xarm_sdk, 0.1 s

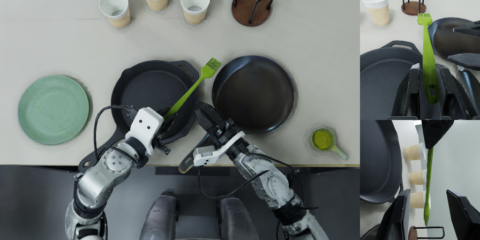R 328 -13 118, 74 67 -10, 21 -10 97, 37. L 317 51 131, 71 -57 -42, -61 -79 4, 13. Camera 149 8 865, 20 3 -98, 0 -100 -3
right.set_servo_cartesian([327.8, -13.5, 118.0, 95.7, -12.3, 130.7])
right.set_gripper_position(381)
left.set_servo_cartesian([317.2, 50.7, 130.8, 174.7, -65.3, -33.0])
left.set_gripper_position(139)

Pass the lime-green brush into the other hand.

right.set_servo_cartesian([336.9, -3.9, 120.0, 95.4, -12.4, 130.7])
right.set_gripper_position(375)
left.set_servo_cartesian([317.2, 50.8, 130.7, 174.6, -65.4, -32.9])
left.set_gripper_position(0)
